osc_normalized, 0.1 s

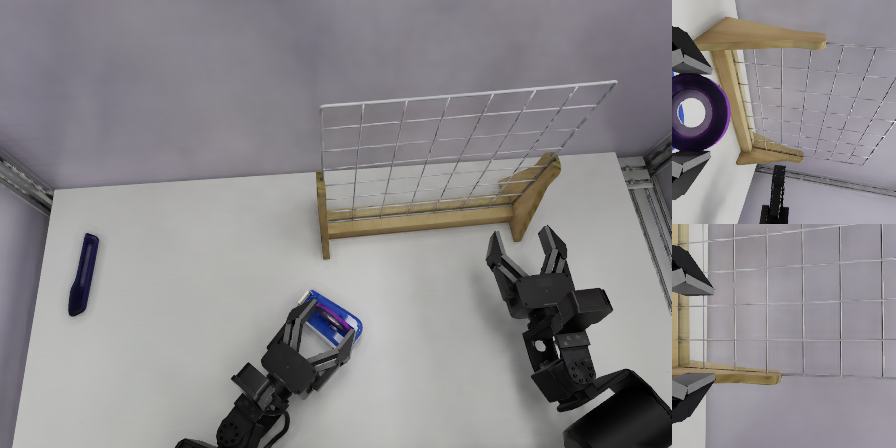R 380 -273 139, 100 0 -9, 0 -100 0, 70. L 297 24 80, 70 -71 -4, -71 -70 12, 69. Camera 161 35 816, 37 -4 -93, -12 -99 0

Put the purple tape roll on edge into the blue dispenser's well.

[0.000, 0.000, 0.000, 0.000, 0.000, 0.000, -0.32, 0.000, 0.000, -0.015, 0.000, 0.000, 0.000, 0.48]
